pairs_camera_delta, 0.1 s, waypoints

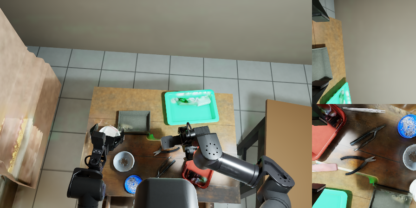R 120 190 1251, -16 35 92, -19 -93 32, 107. L -197 93 1224, 18 -72 67, 98 18 -7, 107. Camera 1342, 1 -43 -90

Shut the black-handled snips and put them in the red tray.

R: position x=-19 y=-5 z=+8 rotation rx=-1.2 ry=+0.8 rz=-7.5
